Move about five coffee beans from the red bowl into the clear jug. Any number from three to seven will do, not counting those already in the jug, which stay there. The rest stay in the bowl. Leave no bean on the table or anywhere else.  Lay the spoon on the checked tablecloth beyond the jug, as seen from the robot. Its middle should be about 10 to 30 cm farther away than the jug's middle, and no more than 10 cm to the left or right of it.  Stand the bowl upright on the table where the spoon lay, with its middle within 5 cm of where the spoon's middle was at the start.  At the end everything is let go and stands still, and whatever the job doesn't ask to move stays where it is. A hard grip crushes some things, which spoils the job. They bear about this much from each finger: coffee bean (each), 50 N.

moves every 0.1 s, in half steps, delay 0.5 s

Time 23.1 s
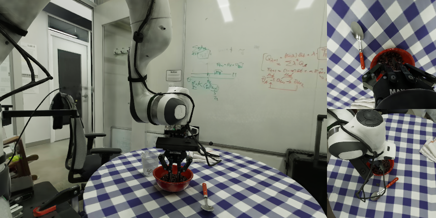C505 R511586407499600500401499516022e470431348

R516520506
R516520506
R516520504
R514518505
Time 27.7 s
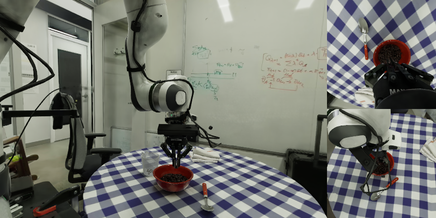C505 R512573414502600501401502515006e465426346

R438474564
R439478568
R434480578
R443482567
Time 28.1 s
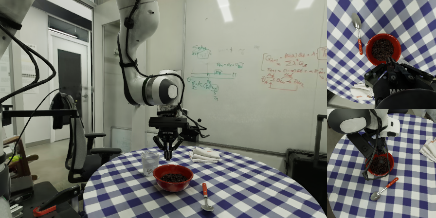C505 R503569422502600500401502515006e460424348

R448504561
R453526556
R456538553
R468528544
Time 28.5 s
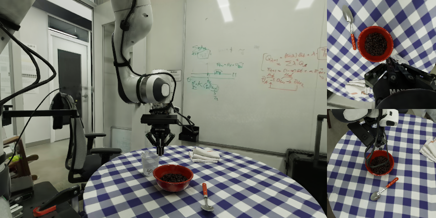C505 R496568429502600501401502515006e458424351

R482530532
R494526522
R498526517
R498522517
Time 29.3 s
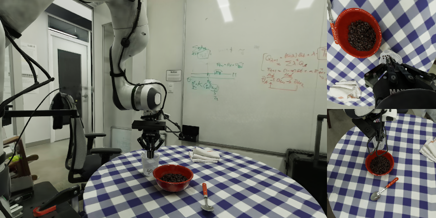C505 R486578440500600499401500515006e459432360

R496500516
R496502516
R496500516
R496494516
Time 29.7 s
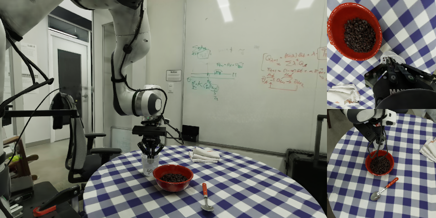C505 R486583440499600499401500515006e460435362

R494490518
R494486516
R496484516
R496482516
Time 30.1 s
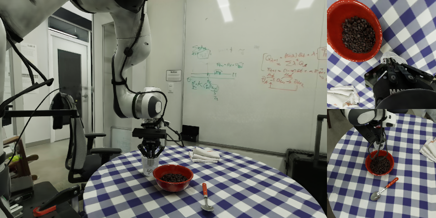C505 R487586440499600499401500515006e461437363

R495482514
R495484512
R495486505
R498490501
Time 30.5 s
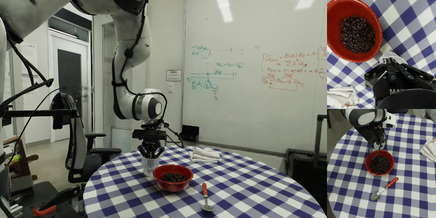C505 R486586440499600499401500515006e461437364

R499492496
R500492494
R500494492
R500494492
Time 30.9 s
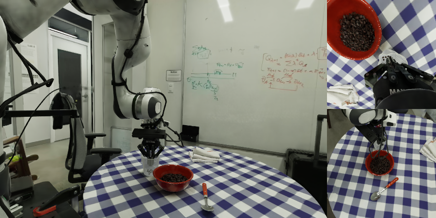C505 R486585442500600500401500515006e460437364

R498496494
R497498495
R497500497
R497500497
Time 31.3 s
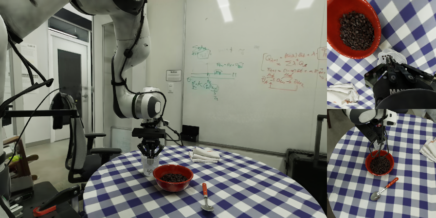C505 R486585443500600500401500515006e460437364

R497500497
R497500497
hold
hold
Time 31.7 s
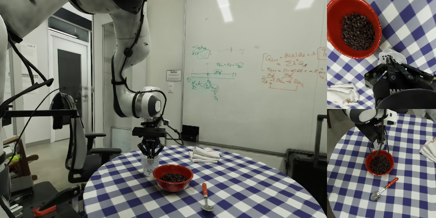C505 R486584442500600499401500515006e460437364

hold
R501500502502500501514
R501500502502500501508
R501500502502500501508
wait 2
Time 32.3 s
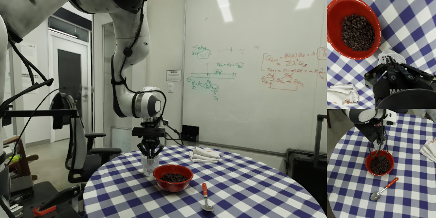C505 R486584442500600499401500515006e460437364

R499502502
R497502503
R497502503
R497500503
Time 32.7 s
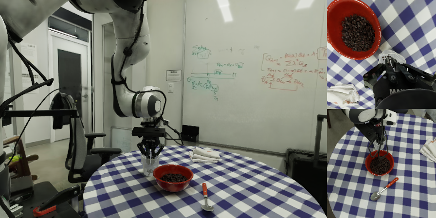C505 R486584441500600499401500516013e460437364

hold
hold
R501480502
R502460499
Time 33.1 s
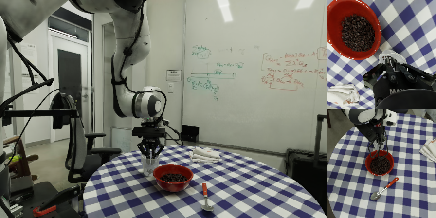C505 R486584442500600500401500516013e460436364

R502432499
R500410494
R497408490
R496414486
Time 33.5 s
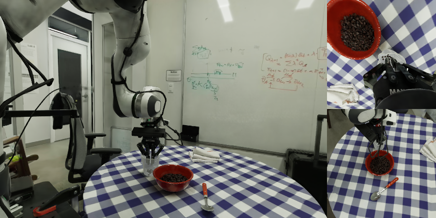C505 R486584442500600500401499515013e460436363

R496434485
R496452485
R496472486
R497486488
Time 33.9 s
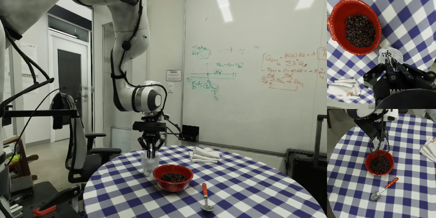C505 R486576444500600502401499515013e459432360

R497494490
R497498490
R498498492
R498498494
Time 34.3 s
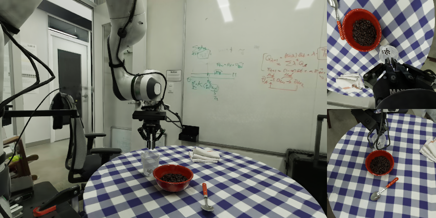C505 R486565443500600502401500515013e456427356

R499496498
hold
hold
hold
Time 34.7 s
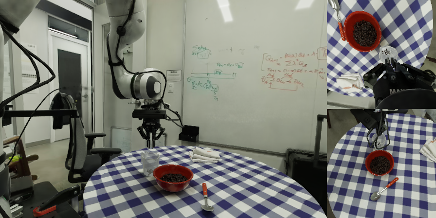C505 R486565442500600501401500515013e455426355

hold
hold
hold
hold
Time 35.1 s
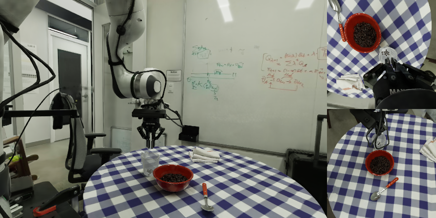C505 R486565442500600500401500515013e455426355

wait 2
R523502484500500500509
R543504466500500500509
R563506448500500500507
R574506435
R573506431
R571504432
R569502432
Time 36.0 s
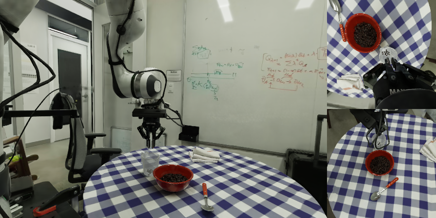C505 R488564441500600500401500515023e456425354

R566502435
R566514435
R561524440
R555530448
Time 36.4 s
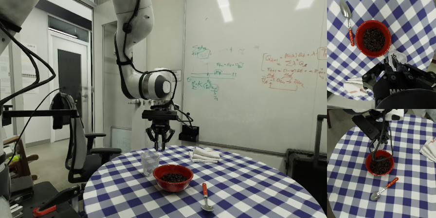C505 R499566432499600499401499516022e460425351

R536528466
R523538479
R514544490
R511548495
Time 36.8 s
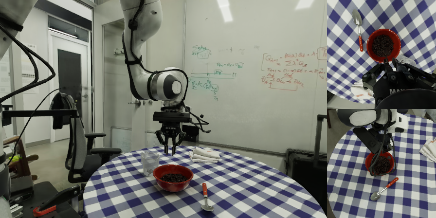C505 R509566424498600498401499516022e463425348

R511548495
R514542496
R514532498
R515530500
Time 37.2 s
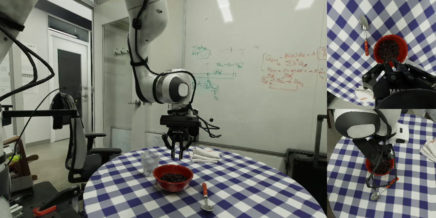C505 R514569418498600499401499516022e465426346

R513530503
R513532503
R513534503
R514530505501496496500
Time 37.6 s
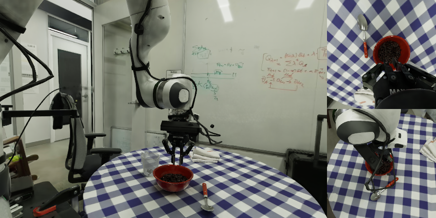C505 R515574417498600499401498516022e467428347

R514524505501496496500
R514518507502496493500
R514516507502496493500
R514514505502496493500
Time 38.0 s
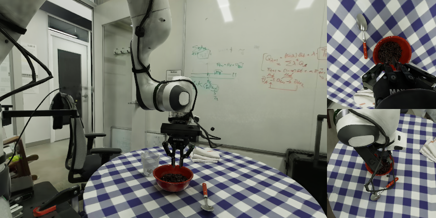C505 R515576416497600499401498517022e468429348

R513516503500496494500
R511514503
R507512502
R503506505
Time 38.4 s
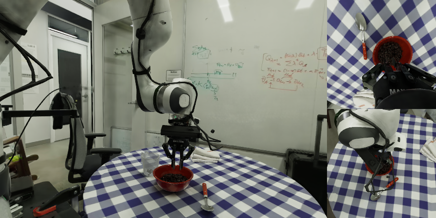C505 R515577416497600499401497517022e469430348

hold
hold
hold
hold
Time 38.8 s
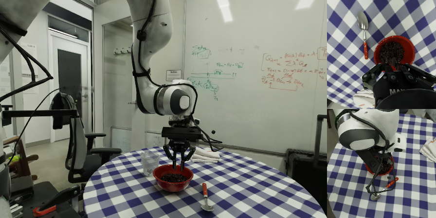C505 R516579416499600500401499515022e469431349

R499498496
R497498497
R497498497
R497498497
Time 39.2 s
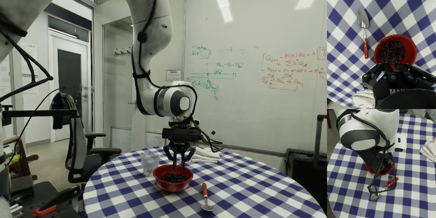C505 R516579417500600500401500514022e469431350

R497498497
R497498497
R495514489
R493528481
R493530481
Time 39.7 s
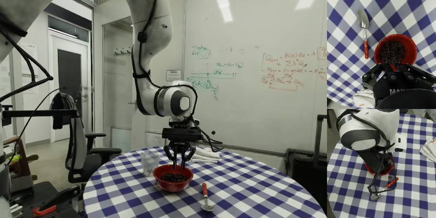C505 R517579417500600500401500515022e469432350

R494536485
R497534490
R498532494
R499524498
R500522500
R501520502
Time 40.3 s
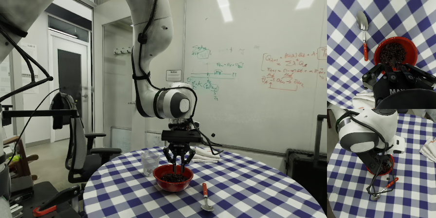C505 R516582415500600499401500515022e470432350

R501518504
R501518504
R501520504
R503518505
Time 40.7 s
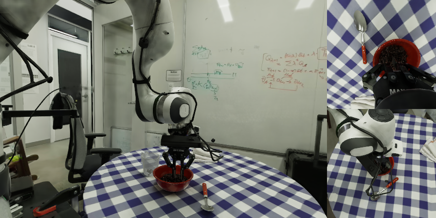C505 R515586413499600499401500515022e471434351

R503518505
R504514507
R506510507
R506508507
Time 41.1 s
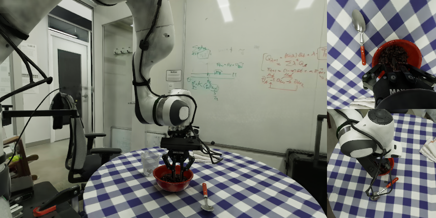C505 R515588413499600499401500515022e472435352

R506506509
R506506507
R503504505
R501502502
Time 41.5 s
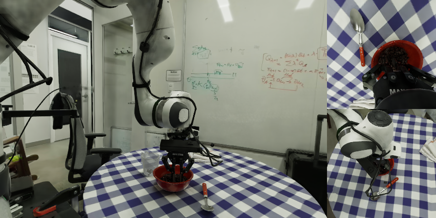C505 R515589413499600499401500515022e472436352

R500502500
hold
hold
R500502500500500500478
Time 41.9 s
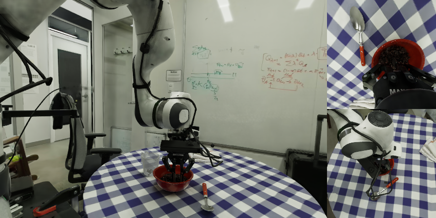C505 R515590414500600499401500515022e473437353

R500502500500500500478
R500502500500500500480
R501502498501502502491
R501500498501502502493
R501500498501500502493
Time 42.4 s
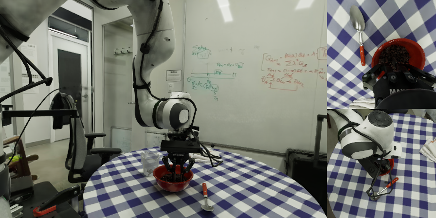C505 R515590414500600499401500515020e473437353

R501500498501500502493
hold
hold
hold
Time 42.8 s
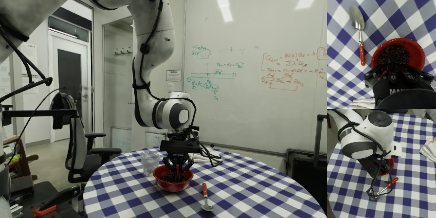C505 R515590414500600500401500515007e473437353

hold
hold
hold
hold
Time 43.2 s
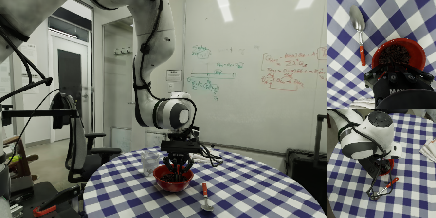C505 R516590414500600500401500515007e473437353

hold
hold
hold
hold
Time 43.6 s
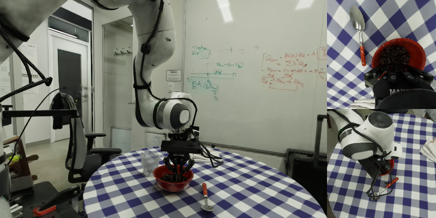C505 R516590414500600500401500516007e473437353

hold
hold
hold
hold
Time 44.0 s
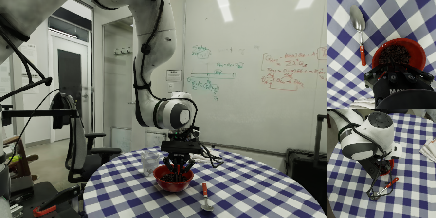C505 R516590414500600500401500515007e473437352

hold
hold
hold
hold
hold
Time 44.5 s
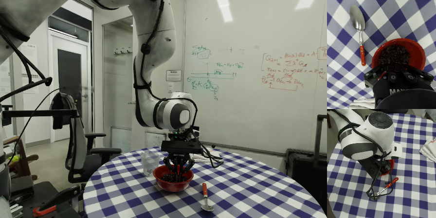C505 R516590414499600500401499515007e473437352

R500470500
R500440500
R493396506
R489358513
R469362525
R451382534
R437410537
R429444544
R425466551499504496493
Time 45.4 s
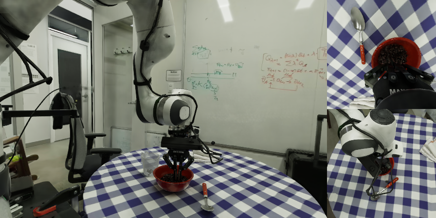C505 R515585415498600499401498515007e471434351

R424478555499506496493
R446482539501506496493
R451484542500506494493
R455484547500506494493
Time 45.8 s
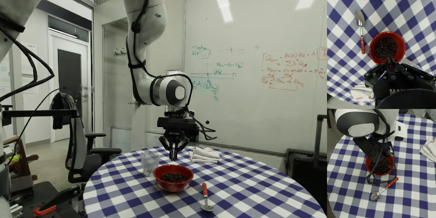C505 R508569423498600500401498513007e464426348

R447484557500506494493
R461486548500506494493
R465512547501504496493
R474536542499504496493
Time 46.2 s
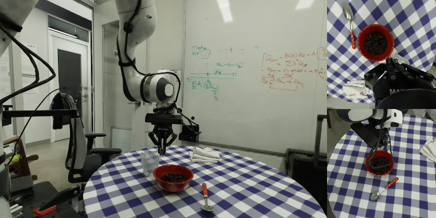C505 R498568430497600500401497513007e460425351

R477554539499504496493
R490546534500504494493
R503546526502504493493
R514540521504504491493
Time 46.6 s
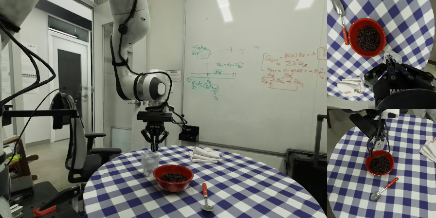C505 R489567436498600500401498513007e457426353

R521538515504504491493
R521534515504504491493
R519530516504504491493
R517520516504504491493
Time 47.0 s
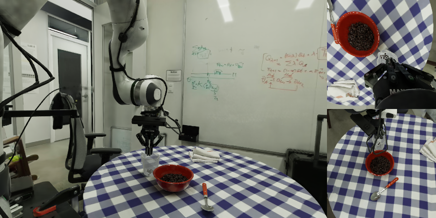C505 R483574440496600498401496514007e458430358

R515516517504502491493
R515514517504502491493
R517516516504502491493
R516518514504504491493
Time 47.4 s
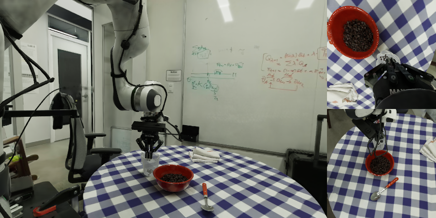C505 R484579440496600498401496514007e460433360

R516514514504504491493
R516510514504504491493
R516504514504502491493
R516498514506502490493
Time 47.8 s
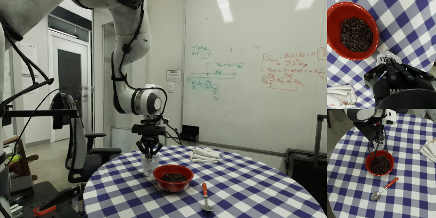C505 R484582440496600498401496514007e460435362

R516498514506502490493
R516496512504502491493
R511498510502502493493
R506498507
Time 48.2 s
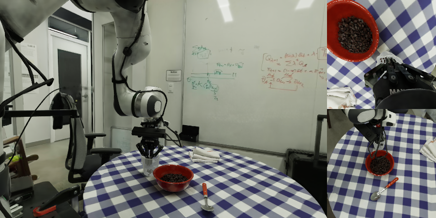C505 R484585440495600498401496514007e461436363

R503498505
hold
hold
hold
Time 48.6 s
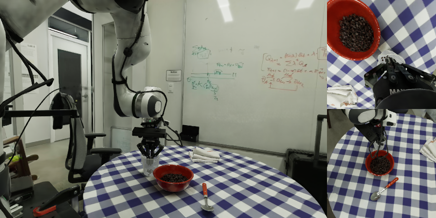C505 R485584441498600499401499515007e461437363

hold
hold
R499500498500500500514
R499500498500500500508
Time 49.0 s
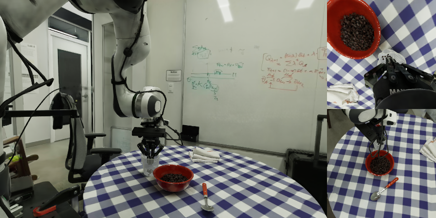C505 R486584442500600500401500515007e460437364

R499500498500500500508
hold
hold
hold
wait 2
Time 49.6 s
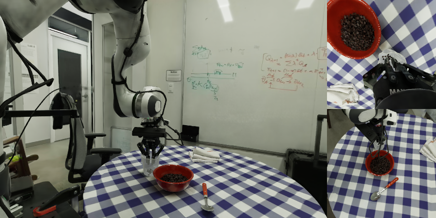C505 R486584442500600500401500515015e460437364

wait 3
R498480499
R498460499
R498430499
R497404497
R494396491
R488400485
R485418481
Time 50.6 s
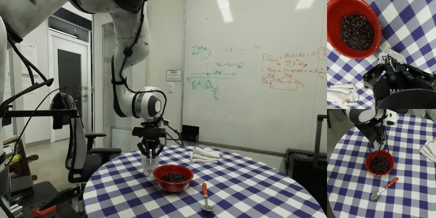C505 R486584442500600500401500515015e460436363

R482438480497500505500
R482460480498500507500
R482474480498500507500
R483482482498500507500
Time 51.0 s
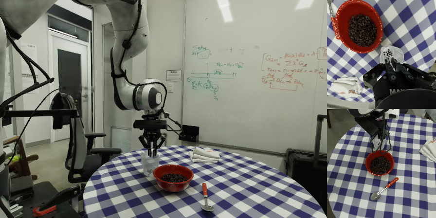C505 R488573445502600501401502515015e458431360

R485484483498498507500
R484484486498498507500
R484484488498498507500
R489484489
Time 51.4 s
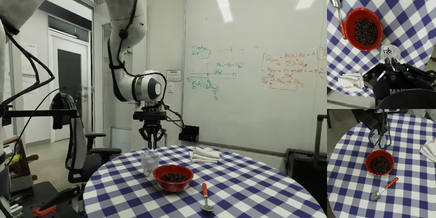C505 R488567444503600501401502516015e456428357

R494488491
R497494495
hold
hold
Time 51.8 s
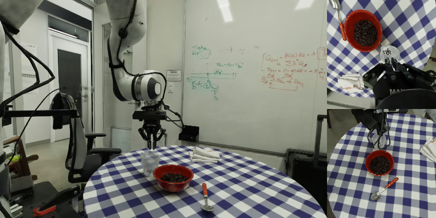C505 R487566443501600501401501516015e456427356

R501504502
R501502504
R501502504
R501502504
